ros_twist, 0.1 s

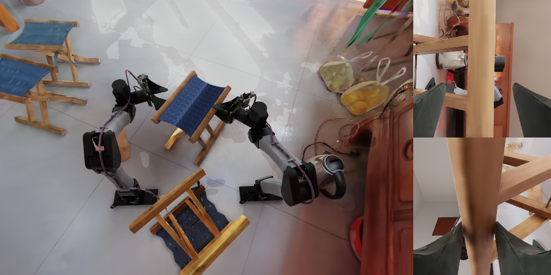R 314 -85 304, 60 80 -2, -2 -1 -100, 37. L 393 135 302, 32 -95 -1, 3 0 100, 81. Camera -182 -21 990, 46 -3 -89, -3 -100 1

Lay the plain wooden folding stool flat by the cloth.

right_twist: {linear: {x: 0.000, y: 0.000, z: 0.000}, angular: {x: 0.00, y: 0.00, z: 0.00}}
right_gripper: {position: 0.000}
left_twist: {linear: {x: 0.001, y: -0.037, z: 0.005}, angular: {x: 0.00, y: 0.00, z: 0.00}}
left_gripper: {position: 0.080}
